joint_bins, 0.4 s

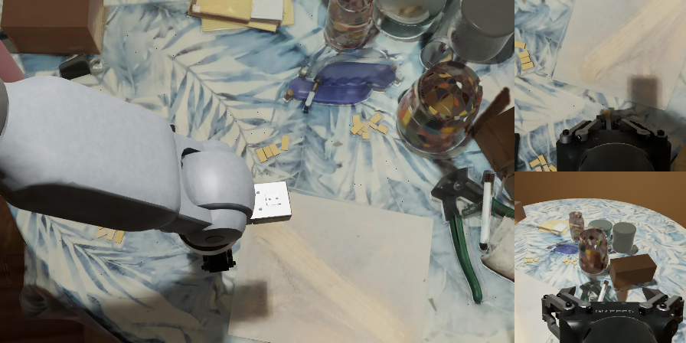R joints -121 72 70 136 20 -31 -37, 306 -330 186, 80 23 -56, 28 -96 1, 102. L joints 141 72 -66 -112 -99 40 -6, 317 86 48, -1 0 -100, -99 -15 1, 9. Camera 136 31 1041, 29 0 -96, 1 -100 0

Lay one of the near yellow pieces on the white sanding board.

128 128 128 128 128 128 128 255 130 153 131 137 90 114 112 0
